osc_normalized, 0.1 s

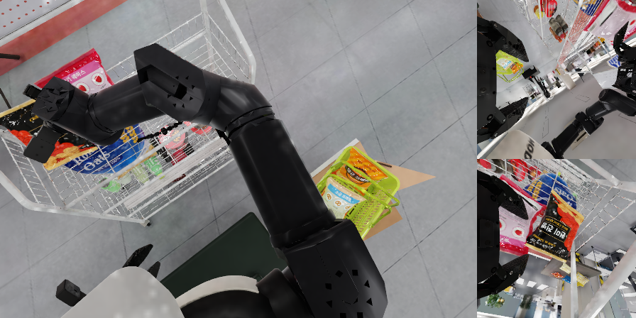R 680 10 151, 63 23 -74, 65 36 67, 93. L 209 13 114, 21 -98 4, -57 -9 82, 94. Camera 121 -172 936, 18 -14 -97, -62 -79 0

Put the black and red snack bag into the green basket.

[0.007, 0.008, -0.002, -0.002, -0.003, 0.003, -1.00, 0.000, 0.000, 0.000, 0.000, 0.000, 0.000, -1.00]
